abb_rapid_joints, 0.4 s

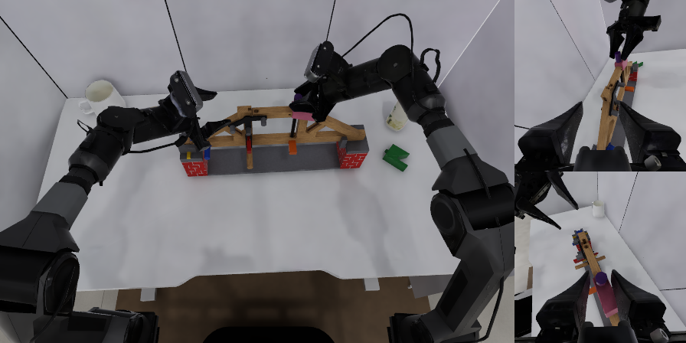R joints 16 115 -109 44 65 -69, 446 -51 272, 22 72 -66, 95 -30 -1, 34. L joints -8 91 -68 -71 42 110, 413 121 279, 55 -70 -46, -83 -45 -31, 59. Camera -5 23 834, 44 2 -90, 1 -100 -2
T_ROB_R: MoveAbsJ [16.3,115.5,-108.8,44.5,65.3,-68.9], vmax, fine, tool0;
T_ROB_R: g_MoveTo 33.8;
T_ROB_L: MoveAbsJ [-7.5,90.6,-68.1,-70.5,41.7,110.3], vmax, fine, tool0;
T_ROB_L: g_MoveTo 59.1;

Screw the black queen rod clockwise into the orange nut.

T_ROB_R: MoveAbsJ [16.2,115.5,-108.7,45.1,65.3,-69.4], vmax, fine, tool0;
T_ROB_R: g_MoveTo 29.4;
T_ROB_L: g_MoveTo 59.6;
